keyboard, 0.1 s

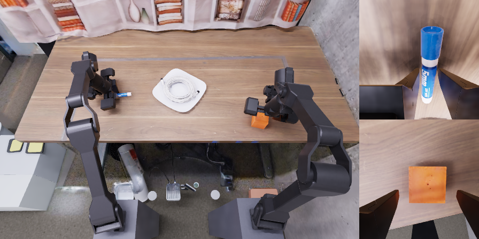R 338 693 396, 6 96 26, 97 0 -25, 71. L -291 758 545, 28 93 23, -12 -20 97, 23. Camera 775, 0 88 48, 100 0 0

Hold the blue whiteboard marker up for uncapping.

L> r2 x1
